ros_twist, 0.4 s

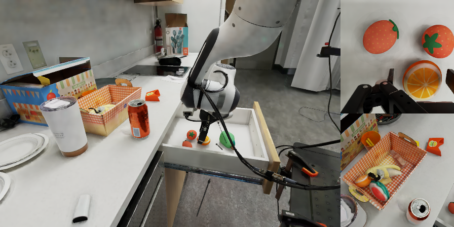R 549 -119 71, 23 -6 -97, 28 -95 12, 74. Camera 301 501 547, 49 -73 -47, -84 -54 -3

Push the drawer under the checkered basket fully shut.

twist: {linear: {x: -0.027, y: -0.010, z: 0.172}, angular: {x: 0.01, y: 0.16, z: -0.20}}
gripper: {position: 0.074}
